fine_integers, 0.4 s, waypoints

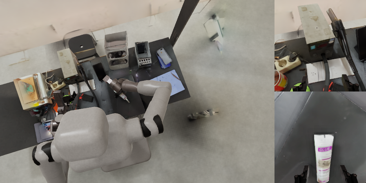R 306 -113 69, 1 1 -100, 55 -84 0, 63. L 362 238 223, 81 -11 -58, -14 -99 -1, 70. Camera 1 -172 1449, 20 -5 -98, -25 -97 0
30645,-11264,6910,-30074,-8991,-149,6294,36209,23764,22286,27406,-2070,14086,7020

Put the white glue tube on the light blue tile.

30461,-11272,4034,-30071,-8993,-83,6346,36209,23765,22286,27406,-2070,14086,7020
